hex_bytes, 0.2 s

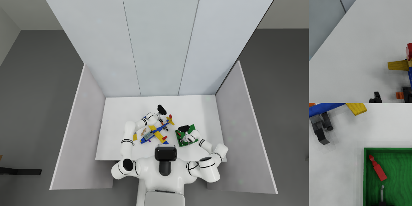R 225 1496 380, -11 98 15, 97 7 23, 23. L 26 1404 568, 21 91 35, 58 17 -80, 49. Camera 1522, -2 89 46, 100 2 0

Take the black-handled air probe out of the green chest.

80A7FD8188008008009BF800800800800800800311
